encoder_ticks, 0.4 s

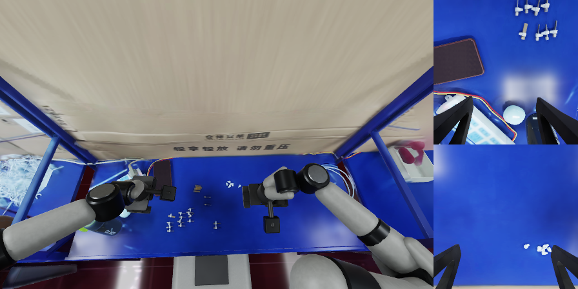R joints -3 73 -7 -142 -25 -50 -92, 300 -180 136, -1 0 -100, 1 100 0, 89. L joints -53 78 -73 -138 -7 44 -57, 318 198 141, 2 -4 -100, -100 9 -3, 62. Camera 139 -16 800, 51 -3 -86, -3 -100 1
2016,2878,1969,431,1769,1479,996,89,1439,2933,1223,476,1968,2553,1398,62

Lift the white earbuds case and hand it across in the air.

2016,2878,1969,431,1769,1479,996,89,1512,2981,1314,694,1939,2034,1341,64
